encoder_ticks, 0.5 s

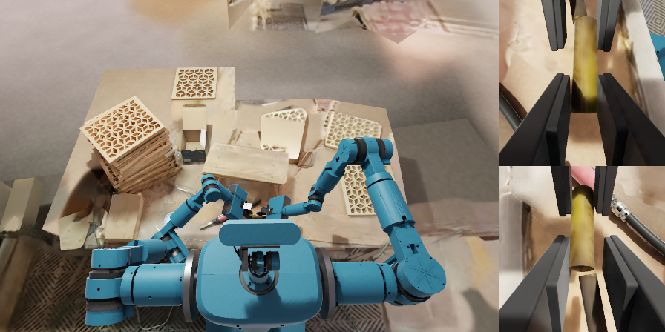R joints -2 96 99 90 -65 -38 -8, 361 -21 94, 15 70 -70, 98 -22 0, 19. L joints -110 -98 142 -106 -35 98 35, 370 25 98, -12 -52 -84, -98 20 1, 15. Camera -141 15 1314, 54 0 -84, -1 -100 -1
2024,3146,3174,3077,1313,1613,1952,19,797,937,3663,848,1647,3163,2447,15

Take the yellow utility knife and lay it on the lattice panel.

2024,3146,3174,3078,1314,1613,1953,0,796,938,3666,845,1649,3163,2447,50
